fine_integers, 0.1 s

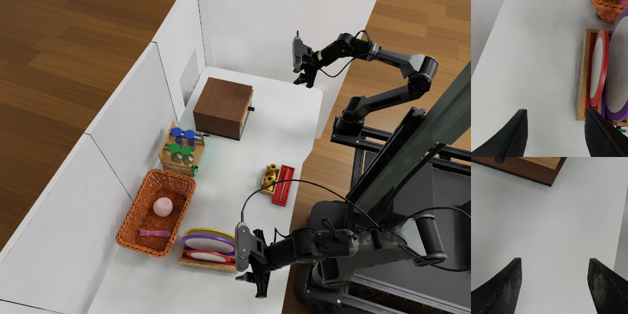R 242 -347 242, 51 -5 -86, 24 -95 20, 48. L 243 396 251, 56 23 -80, 29 -95 -7, 44. Camera 206 568 1107, 15 -50 -85, -96 -29 0
24195,-34725,24232,28781,4255,7866,4780,24321,39561,25146,-28122,-3935,-9195,4375

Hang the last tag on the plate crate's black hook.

done
